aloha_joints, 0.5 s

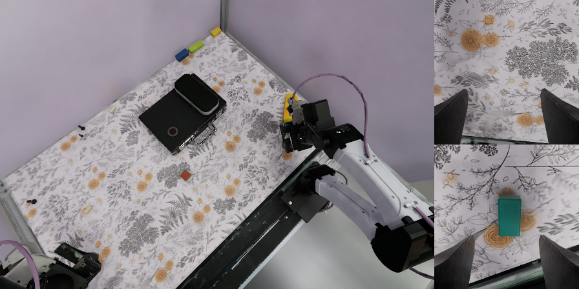R joints -24 48 28 -46 1 1, 147 -371 61, 38 -17 -91, -42 -91 -1, 61. L joints 4 68 67 -55 -2 -2, 276 331 202, 55 7 -83, 12 -99 -1, 70. Camera 152 -10 765, 24 -20 -95, -66 -75 0
[0.075, 1.194, 1.171, -0.955, -0.028, -0.028, 0.74, -0.415, 0.835, 0.485, -0.798, 0.009, 0.015, 0.65]

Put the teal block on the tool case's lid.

[0.089, 1.158, 1.139, -0.970, -0.015, 0.001, 0.75, -0.416, 0.835, 0.485, -0.798, 0.009, 0.015, 0.64]
